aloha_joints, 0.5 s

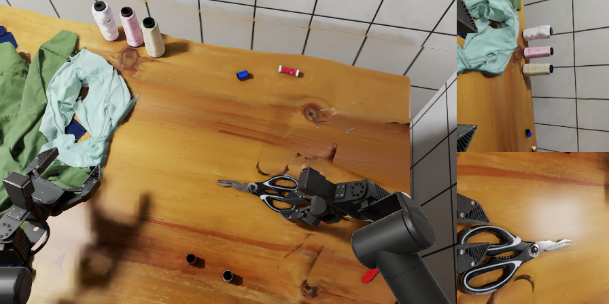R joints -22 -48 29 -111 -1 41 68, 445 -159 27, 10 57 -82, 99 -16 1, 28. L joints 20 20 22 -128 19 32 -23, 480 337 125, 94 -24 -26, -25 -97 -3, 108. Camera 150 -49 949, 41 5 -91, 12 -99 0
[0.348, 0.348, 0.391, -2.236, 0.338, 0.566, -0.405, 1.00, -0.381, -0.832, 0.498, -1.931, -0.026, 0.707, 1.187, 0.26]

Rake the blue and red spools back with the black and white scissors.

[0.348, 0.348, 0.391, -2.236, 0.338, 0.566, -0.405, 1.00, -0.517, -0.770, 0.572, -1.789, 0.014, 0.659, 1.262, 0.41]
